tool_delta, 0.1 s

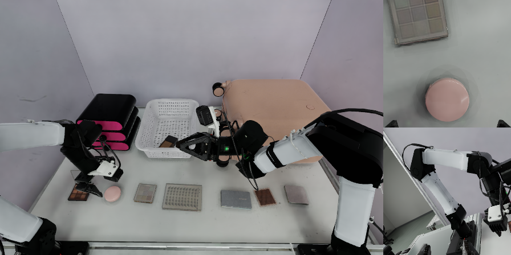R -26 393 364, -94 -24 -22, -32 52 79, 27. L -298 602 379, 33 94 -9, -27 0 -96, 80. Camera 682, 0 67 75, 100 0 0

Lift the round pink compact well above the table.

R500500500500500500499 L498501502500500500501
